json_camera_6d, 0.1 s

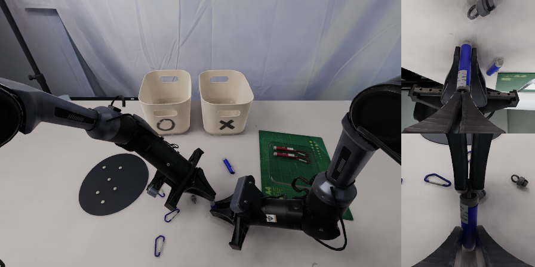R 42 190 487, -81 16 57, 36 -62 69, 12. L 18 142 456, 73 65 20, 35 -61 71, 2. Camera 493, 0 -74 -68
{"right": {"position": [0.042, 0.190, 0.487], "rotation": [-0.466, -0.765, -0.444, 0.361, -0.622, 0.694], "gripper": 0.012}, "left": {"position": [0.018, 0.142, 0.456], "rotation": [-0.584, 0.450, 0.675, 0.348, -0.613, 0.709], "gripper": 0.002}}

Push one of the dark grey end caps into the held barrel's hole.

{"right": {"position": [0.040, 0.191, 0.486], "rotation": [-0.482, -0.761, -0.435, 0.349, -0.622, 0.700], "gripper": 0.000}, "left": {"position": [0.018, 0.145, 0.458], "rotation": [-0.616, 0.429, 0.660, 0.354, -0.598, 0.719], "gripper": 0.000}}
